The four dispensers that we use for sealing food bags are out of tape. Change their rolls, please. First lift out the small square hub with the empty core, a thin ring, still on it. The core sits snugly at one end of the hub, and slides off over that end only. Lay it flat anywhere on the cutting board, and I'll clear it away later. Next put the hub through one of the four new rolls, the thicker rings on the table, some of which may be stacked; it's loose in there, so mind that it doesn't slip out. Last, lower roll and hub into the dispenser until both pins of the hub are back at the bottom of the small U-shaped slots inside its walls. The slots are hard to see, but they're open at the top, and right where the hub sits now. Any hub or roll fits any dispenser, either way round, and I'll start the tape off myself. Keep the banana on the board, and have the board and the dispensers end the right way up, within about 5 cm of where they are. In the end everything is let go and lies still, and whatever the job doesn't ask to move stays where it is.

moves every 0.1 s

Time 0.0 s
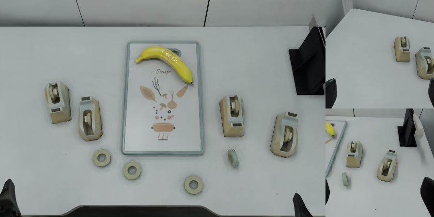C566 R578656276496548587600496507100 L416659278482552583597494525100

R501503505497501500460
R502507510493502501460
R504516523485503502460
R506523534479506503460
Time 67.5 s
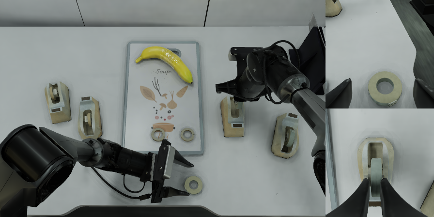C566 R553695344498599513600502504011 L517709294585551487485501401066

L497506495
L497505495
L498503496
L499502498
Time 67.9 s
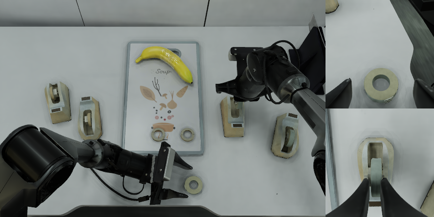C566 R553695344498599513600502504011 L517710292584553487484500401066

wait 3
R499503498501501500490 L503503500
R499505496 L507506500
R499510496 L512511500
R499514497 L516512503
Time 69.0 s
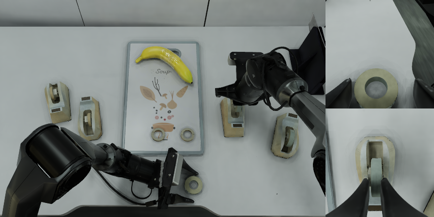C566 R553699343497599514600502504011 L521717290583554485484498401066

R502518499 L505497505
R502519499 L504497505
R501519499 L504497505
R501518499 L504497505
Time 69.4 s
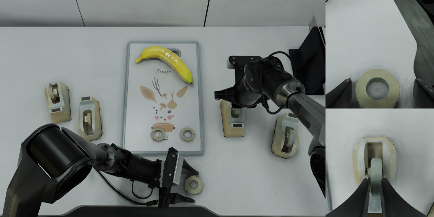C566 R553703343498599514600502504011 L521717291583554486484499401066

R501514499 L503497504502500499460
R501510499 L502498503501500499460
R501507499 L501499501501500499460
R501506498 L501499501500500500460
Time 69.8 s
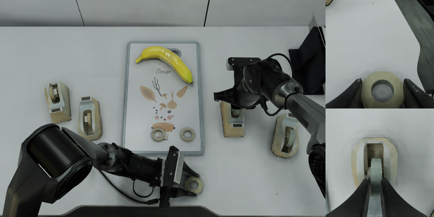C566 R553704343498599514600502504011 L522716292584553487484500401043

R501506498 L500499500500500500460
R501506498 L500499500500500500460
R501505498
R500503499
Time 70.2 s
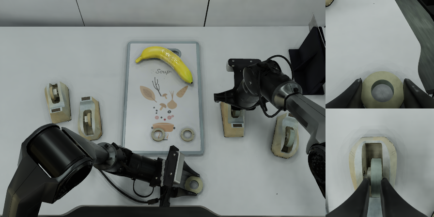C566 R553706343498599514600502503011 L522716292584553487484500401043

hold
hold
hold
hold
R500500499500500500516
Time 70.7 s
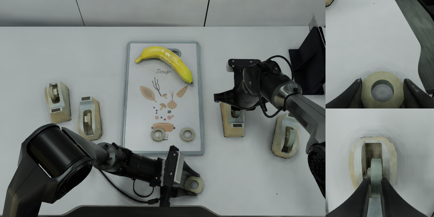C566 R554706343498599514600501503013 L522716292584553487484500401043

R500500499500500500516
R500500500500500500512
hold
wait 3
R499490500 L499493500
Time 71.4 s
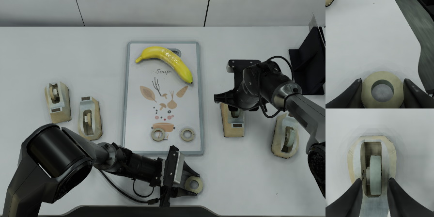C566 R554706342498599514600501503026 L522716292584553487484501401043

R498481500 L499486499
R497476498504497499500 L488482497509499508490
R495472497508494499500 L476483495517497516490
R496480498507495499500 L461489493526497524490
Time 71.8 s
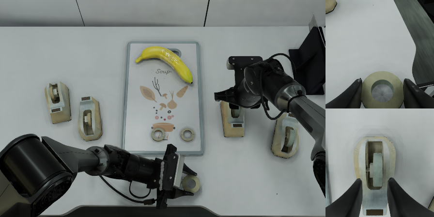C566 R553700342499598518600500506026 L518709291578562494484512402043

R497490498504497499500 L453495494531497529490
R499496499 L445501496532499533490
R500497499 L441505498530500536490
R500496500 L437507501526503539490
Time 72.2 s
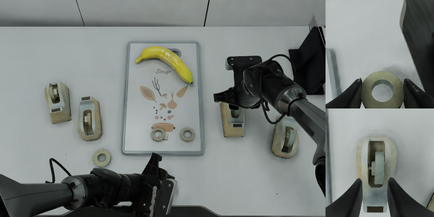C566 R553699342499598519600499508026 L502707289553582521473539412043

R500496500 L434507503522504542490
R500497500 L433507502516506545490
L432506501511506547490
L435503503506507547490
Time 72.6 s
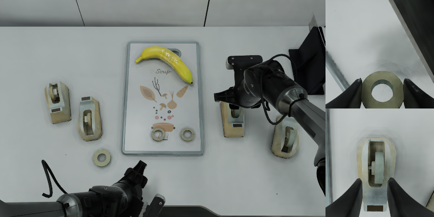C566 R553698342499598520600499508026 L482709290512592536448537423043

L439500504504508547490
L446503503501507543490
L451507502500506539490
L466510501499503528490
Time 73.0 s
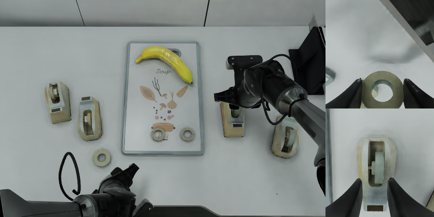C566 R553698342499598520600499508026 L466710291475588539431512429043

L477513501499502519490
L488514501499502511490
L494514501500501506490
L497510501500500504490
